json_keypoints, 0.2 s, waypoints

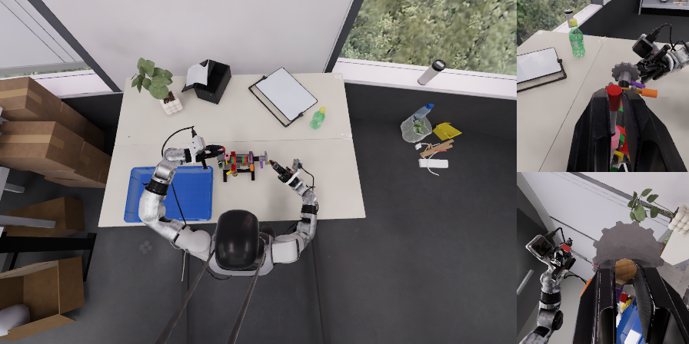R 339 -102 170, 54 77 33, 49 4 -87, 13. L 336 89 298, 33 -89 -32, -94 -34 -2, 10. Camera 19 -43 1053, 30 0 -95, 3 -100 1
{"right": {"points": [273.6, -194.6, 129.9, 330.7, -102.8, 184.6, 346.8, -101.5, 155.5]}, "left": {"points": [296.7, 195.8, 335.5, 321.7, 83.9, 297.3, 350.1, 94.1, 297.8]}}

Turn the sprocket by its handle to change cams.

{"right": {"points": [273.3, -194.8, 131.2, 332.9, -102.6, 180.6, 342.7, -101.7, 163.2]}, "left": {"points": [296.7, 196.1, 335.4, 326.6, 85.8, 297.2, 345.4, 92.6, 297.6]}}
